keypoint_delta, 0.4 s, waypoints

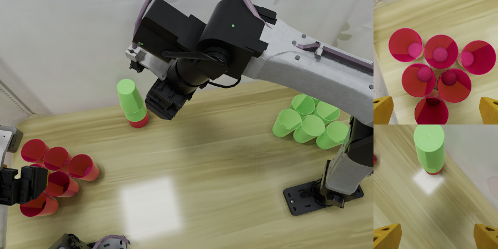R -40 474 270, -37 91 21, 49 0 87, 65. L -338 530 117, 6 90 43, 99 0 -14, 77. Camera 713, 0 92 38, 100 0 0

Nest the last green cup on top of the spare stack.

done
